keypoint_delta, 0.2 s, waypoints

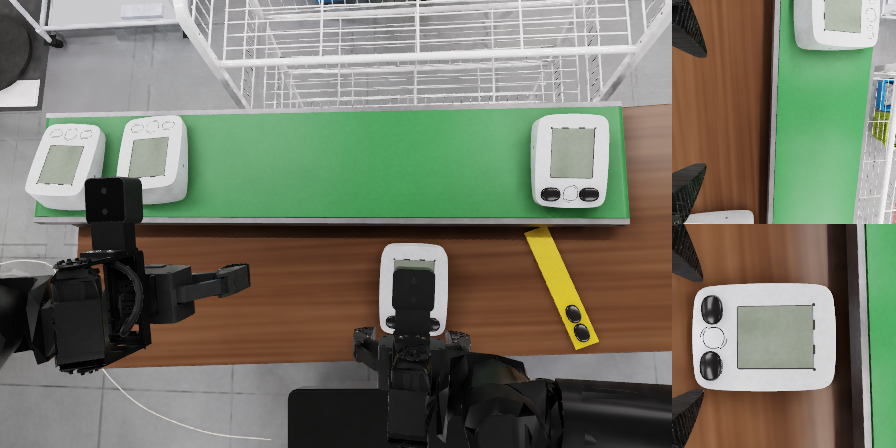R 7 858 8, 1 95 30, 100 1 -5, 98. L -248 727 87, 17 94 31, 98 -17 -3, 98. Camera 905, -12 98 19, 99 12 0

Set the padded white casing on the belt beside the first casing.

R502499516505499503496499503 L500500500504499500495501500
